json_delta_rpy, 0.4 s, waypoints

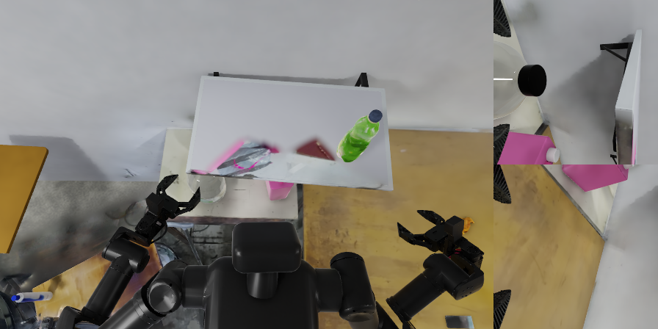R 264 -546 208, 69 42 -59, 49 -87 -4, 95. L 378 251 272, 84 -48 -26, -50 -87 0, 95. Camera -2 25 1338, 38 2 -92, 2 -100 -1

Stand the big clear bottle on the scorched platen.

{"left": {"position": {"x": 22.0, "y": -13.2, "z": -4.7}, "rotation": {"roll": -0.1, "pitch": 0.1, "yaw": -0.2}}}
